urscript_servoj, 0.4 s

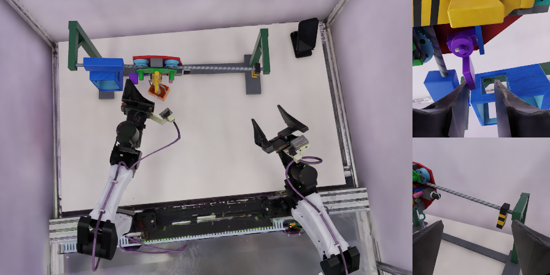R joints 17 39 25 39 -5 2, 281 -197 364, 83 36 42, 40 -92 0, 86. L joints -18 77 48 26 -5 100, 438 216 310, 97 -22 -7, -2 19 -98, 29. Camera 40 21 1391, 19 -3 -98, -10 -99 1
servoj([0.3045, 0.6761, 0.4375, 0.6799, -0.0856, 0.0343]) # right
rq_move(0) # right
servoj([-0.3075, 1.3355, 0.8337, 0.4462, -0.0854, 1.7525]) # left
rq_move(168) # left

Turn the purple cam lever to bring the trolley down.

rq_move(1) # right
servoj([-0.3090, 1.2788, 0.8134, 0.4573, -0.0984, 1.7465]) # left
rq_move(166) # left
